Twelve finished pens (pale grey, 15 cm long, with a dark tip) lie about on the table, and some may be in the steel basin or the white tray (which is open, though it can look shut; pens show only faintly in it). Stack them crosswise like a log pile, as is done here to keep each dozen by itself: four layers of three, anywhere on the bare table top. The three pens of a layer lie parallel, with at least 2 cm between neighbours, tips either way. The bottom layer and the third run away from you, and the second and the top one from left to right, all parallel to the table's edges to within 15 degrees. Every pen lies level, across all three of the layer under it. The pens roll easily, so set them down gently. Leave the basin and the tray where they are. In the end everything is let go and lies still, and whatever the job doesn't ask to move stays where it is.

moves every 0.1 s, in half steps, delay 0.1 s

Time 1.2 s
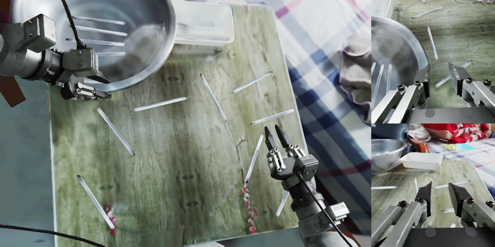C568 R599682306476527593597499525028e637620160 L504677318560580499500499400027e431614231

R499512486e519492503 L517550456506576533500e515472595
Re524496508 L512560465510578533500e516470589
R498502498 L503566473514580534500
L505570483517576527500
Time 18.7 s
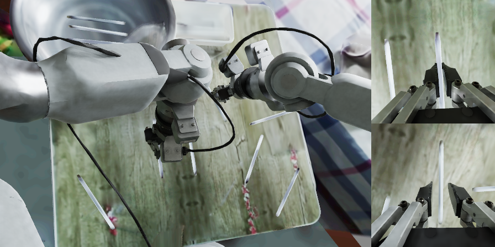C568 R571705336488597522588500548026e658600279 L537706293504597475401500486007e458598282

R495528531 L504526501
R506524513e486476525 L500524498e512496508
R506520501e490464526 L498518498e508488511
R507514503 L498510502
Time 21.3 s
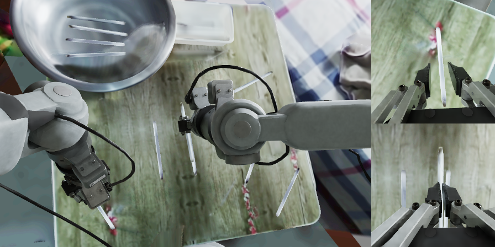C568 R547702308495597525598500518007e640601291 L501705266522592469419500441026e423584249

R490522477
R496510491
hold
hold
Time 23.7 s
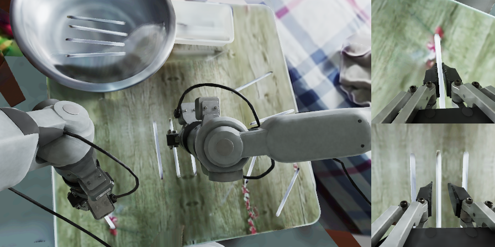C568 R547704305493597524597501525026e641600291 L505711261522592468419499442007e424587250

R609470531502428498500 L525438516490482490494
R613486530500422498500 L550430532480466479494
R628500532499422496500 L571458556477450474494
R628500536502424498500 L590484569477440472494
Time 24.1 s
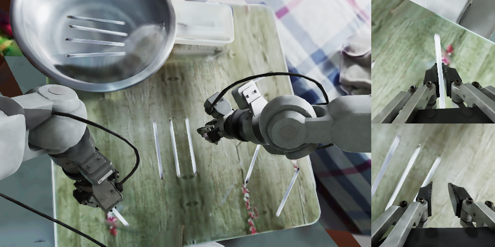C568 R567700311480597516568501574026e660582285 L515699266542583464433501425007e423587248

R633502539502426498500 L600502569486436480494
R635504541501424496500e522410486 L602506569494436491494e510544486
R642504543501418496500e506418499 L608498560501438508494e513546494
R649502546503418493500 L614494557506438519494
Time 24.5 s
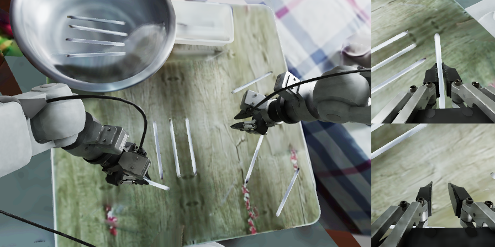C568 R589700316473596503516501599026e668567281 L534701281558580485476499403007e427594250

R636506546503428493500 L614490544505446528494
R622508543501432496500 L602498536500452535494
R589518533501450496500 L573506523498470525494
R563526525501470496500e490520510 L541518513501486516494e567456614
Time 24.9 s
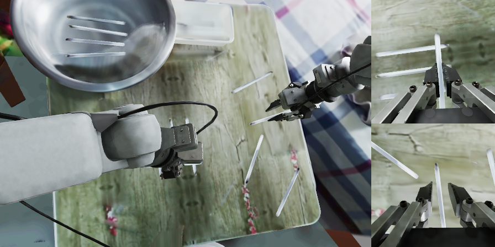C568 R612702324476597492469500595026e666561282 L554701288543590504511499401007e436601260

R527520505500486498500e498520502 L500522512502494512494e536460567
R511510502 L493510505501500506494
R500502502 L494502503
hold
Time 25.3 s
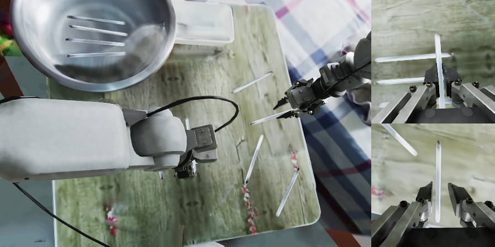C568 R615704324477597491463500593026e665563283 L554704289539592505514499401007e443597270

hold
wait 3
R480512489 L498510502
R460526479 L498522502
R464528478 L500526500e516488521
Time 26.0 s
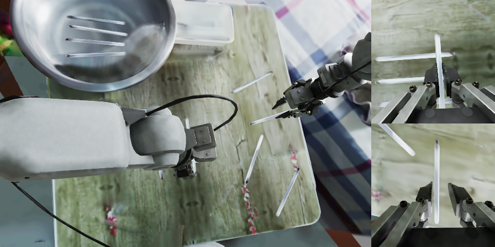C568 R612707324477597492463500593026e664564284 L554705291539592506515500401007e443597271

R483522487 L499524494e519480529
R500516498 L496516501
R500512500 L496510501
R498508500 L502504498e514478524
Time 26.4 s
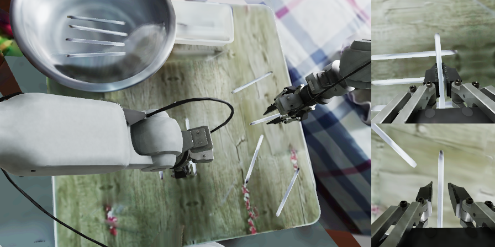C568 R610710322477597491463500593026e662567286 L553709290538592505515499401007e446594275

R498506500 Le517470529
hold
hold
hold
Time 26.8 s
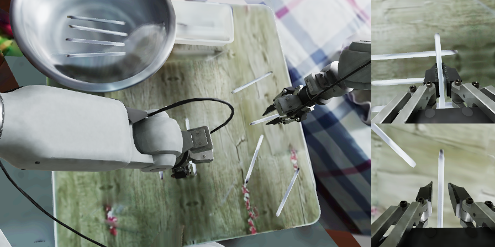C568 R610711322477597491463500593026e662567286 L554709290538592505515500401007e447591277

hold
hold
R498502500500502500474 L500500500500500500518
R500502500500502500474 L500498502500500500518
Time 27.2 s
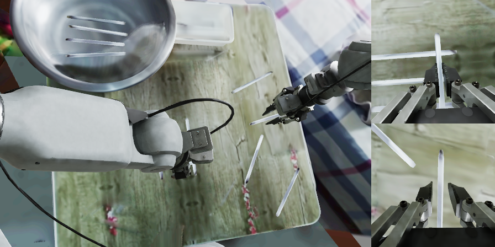C568 R610711322477597491463500593018e662567286 L554709290538592505515499401009e447590278

R500502500500500500483 L500476502502500500515e507464519
R500500500500500500494 L500454500500500500505e504446524
R500486500500500500494 L494416511502504502500
R500472500500500500494 L486392523505504503500
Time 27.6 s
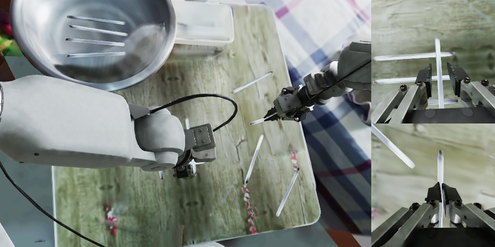C568 R610711322477597491464500593007e662566286 L553701290538593505514499401024e447582280

R488454500 L463408564507504503500
R475444496500504500494 L444438595507504503500e488402500
R441454488500506502494 L423468624507502507500e496410503
R412470483500506502494 L416480629508502509500
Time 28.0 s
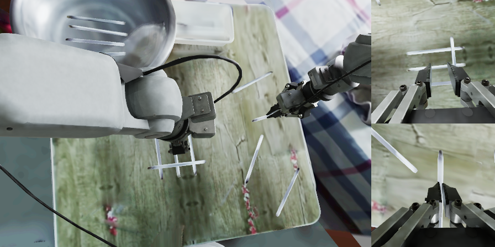C568 R606702322477597492467500594007e663563285 L544687305536593506511502401024e443567279

R394486476500504502494 L415484627507502507500
R394492478500506502494e479524518 L415484627507500507500
R398498474498506502494e479532518 L413484627507500507500
R394498474498506502494 L415484627507500507500
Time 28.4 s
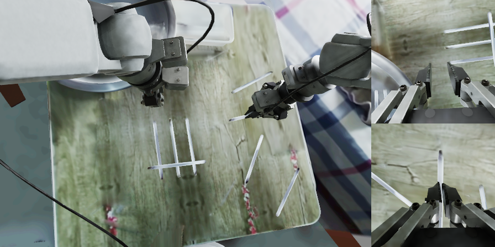C568 R586700318477597493472500596007e659564289 L529684328533594509508506401024e444559280

R394498476498506502494 L415486627509500506500
R396498476500506502494 L415484627509502506500
R398500476500506500494 L415484623507502505500
R396498474498506500494 L415484627507500505500
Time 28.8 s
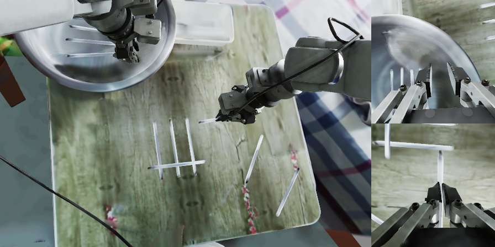C568 R566700315476597495477500597007e651570294 L514681351531594512505511401024e447558282

R398498476498506502494 L413486625507500507500e526528522
R400498477500506502494 L412488622505500507500e531538525
R411502480500506502494 L427520611507498505500
R420504482500504502494 L433554604509498504500
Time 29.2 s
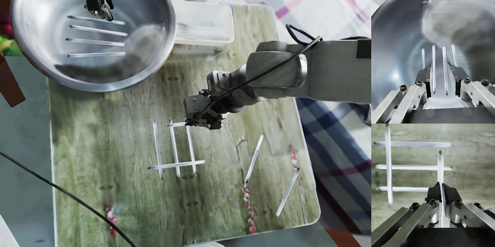C568 R546700310475597496482500598007e640575299 L498679375527595516502516401024e454564287

R452514490e449504519 L458602550505500505500
R469518495498502500494e455492518 L475622521503500506500
R497514505 L493606497
R503506508 L493580495
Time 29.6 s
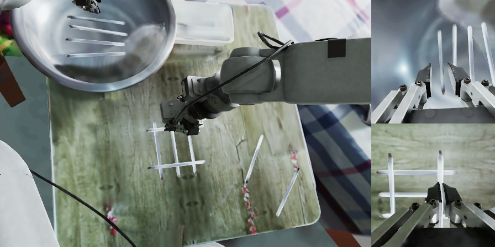C568 R539703308475597495483501599007e632576302 L494699381526595518500518402024e463578291

R503500504e487480506 L490538502e509538496
Re487480506 L494514501e499518494
R503500504
hold
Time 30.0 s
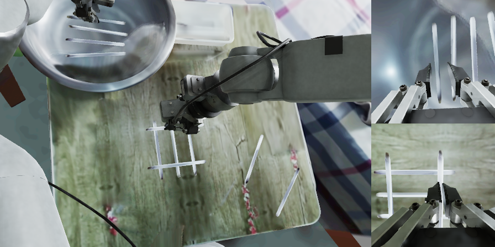C568 R539703309475597496483500599007e631574303 L494704381525595518501519402024e466584291

L496502499
L496502499
hold
hold
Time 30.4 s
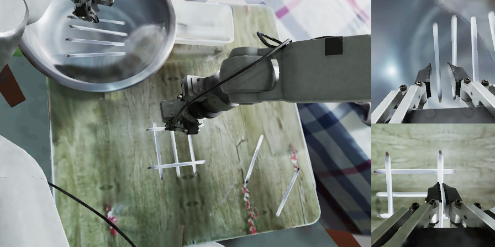C568 R539703309475597495484501599007e631574303 L493704381525595518501519402024e466584291

hold
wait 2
R499512496 L520512509500500500494
R499526494 L542526517500500500494
R500530490 L539528511
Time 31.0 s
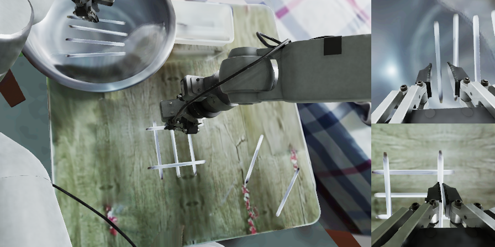C568 R539705309475597496484500599007e629574303 L496706383525595518501519402020e468586291

R503526493e475494509 L515524503
R502516498e473484509 L494516503
R507510503 L502512502
R505504503 L506508501
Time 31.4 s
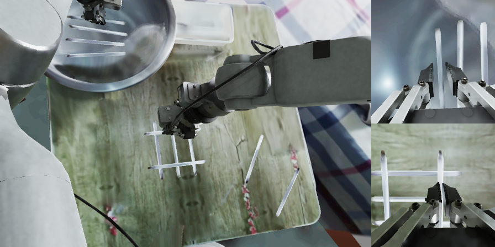C568 R539708308475597495484500599007e626574304 L498710383525595518501519402019e474591292

L504506501
Re489490504 L504506499
Re489490504 L504506497
L505506495
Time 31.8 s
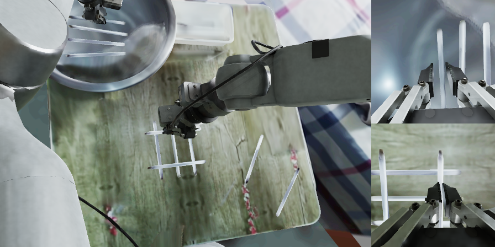C568 R539709308475597495484500599007e625574305 L498710384525595519501519402019e475592292

L505506495
L505506495
L505506495
L505504495
L505506495
L505506495
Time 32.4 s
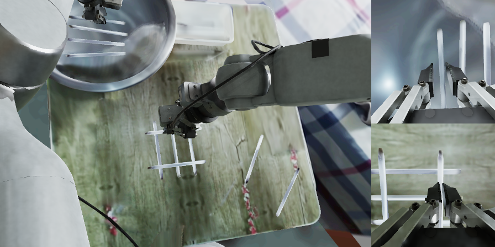C568 R539709308475597495484500599007e625573305 L498710384525595519501519402018e475592292

L505504495
R500500500502500500520 L505506495500502500482
R500498500500500500520 L505506495500502500482
R502476500500500500517 L503504495500502500490
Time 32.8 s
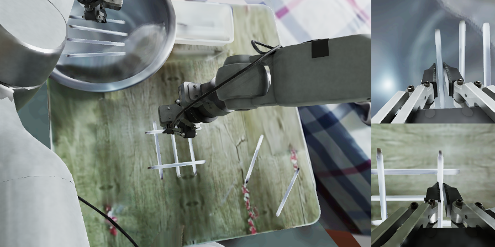C568 R539709308475597496484500599021e625571305 L498710384525595519501519402007e474591292

R505456505500500500506 L502504498500500500494
R545454533500492500500e522440496 L502478498500500500494
R584462558500484500500e537436489 L502454498500500500494
R623484585504482497500 L509408492500500500494
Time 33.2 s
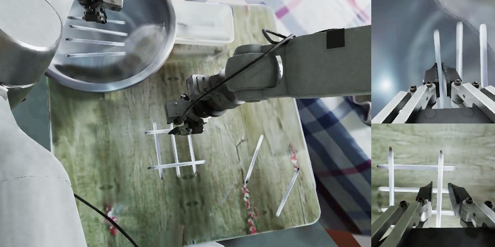C568 R547701312475597493477501597026e629565304 L498707383525595518502518402007e470586292

R626498589504482499500 L518378487498500500494
R628504589502482498500 L549396444498500498494
R630502590502482498500 L573428410495500497494e418436464
R629502595504482497500e542514484 L593462373491502496494e427466458
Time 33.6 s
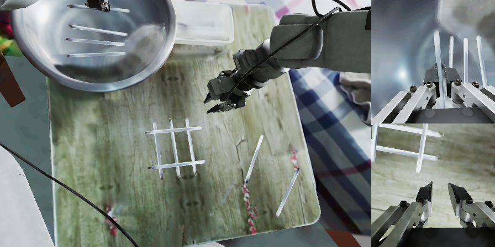C568 R570700327476596489462501592026e637560301 L502690373522596516505516401007e457572289

R630504592504484497500e540524485 L602468378493500495494
R619506586502486500500 L598472377495500497494
R617506585502484500500 L591472376495500497494
R591518565502490498500 L587472376493500497494
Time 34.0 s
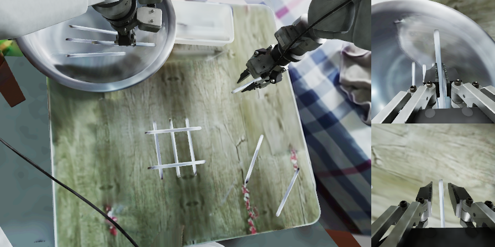C568 R594700343477596486449500586026e641564299 L519686349523596513508511401007e447568283

R565530545504496497500 L590472378493500497494
R525524516 L588474380495500497494
R513512504 L587476376493498497494
R502504502 L587478373493498497494e533442525
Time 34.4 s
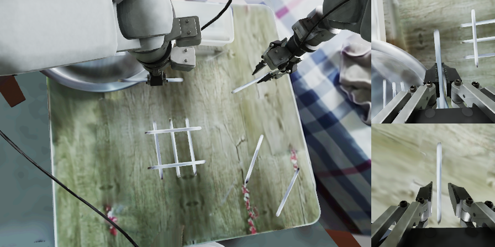C568 R601704348478597487448500585026e640569300 L536682325525597509512506401007e446566282

R502504500 L578476378496500499494
L563510389494502501494
L560544396494500501494e551518534
L537590434494498499494e551546534
